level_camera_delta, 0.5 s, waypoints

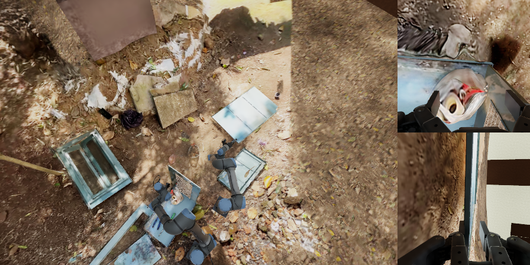R 489 2423 994, 73 23 64, 17 -97 15, 23. L -347 2256 327, 15 99 2, 44 -9 89, 87. Camera 2518, 0 91 41, 100 0 0

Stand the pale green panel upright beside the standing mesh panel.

R504467502505500495477 L500500500500500500501
